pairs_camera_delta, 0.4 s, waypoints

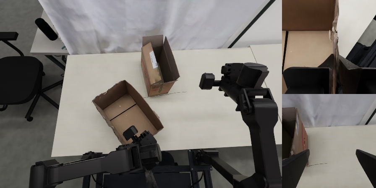R 327 -83 586, -1 -51 86, 100 1 2, 86. L 18 231 643, 30 4 95, 61 76 -22, 3. Camera 848, 0 -35 -94

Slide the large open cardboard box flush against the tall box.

R: position x=+0 y=+0 z=+0 | L: position x=-1 y=-3 z=-9 rotation rx=+0.0 ry=-0.1 rz=+0.0 grip=-3
